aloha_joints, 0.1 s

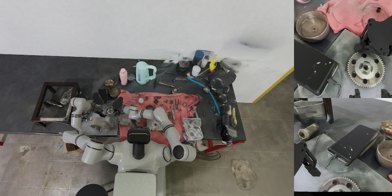R joints 94 120 -152 -43 -119 -25 219, 424 238 20, 41 57 -71, 79 -62 -4, 0. L joints -24 -86 73 87 120 106 -134, 348 317 52, 18 -26 -95, -80 -60 1, 46. Camera -149 -36 1264, 47 0 -88, 3 -100 2
[-0.415, -1.498, 1.267, 1.522, 2.094, 1.849, -2.344, 0.74, 1.640, 2.096, -2.654, -0.745, -2.077, -0.439, 3.816, 0.00]

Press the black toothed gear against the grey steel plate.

[-0.415, -1.498, 1.267, 1.522, 2.094, 1.849, -2.344, 0.74, 1.638, 2.025, -2.642, -0.795, -1.974, -0.459, 3.701, 0.00]
